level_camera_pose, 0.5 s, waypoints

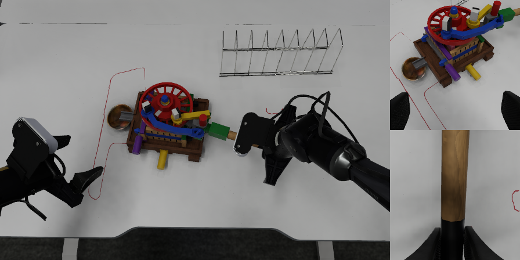R 160 755 303, -6 95 30, 30 -26 92, 20. L -216 643 241, 54 64 55, 73 -1 -69, 85. Camera 853, -1 91 42, 100 1 0
R540689326494595530530474592020 L446661310554564555573499431085

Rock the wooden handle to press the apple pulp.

R541688342481595526493472596020
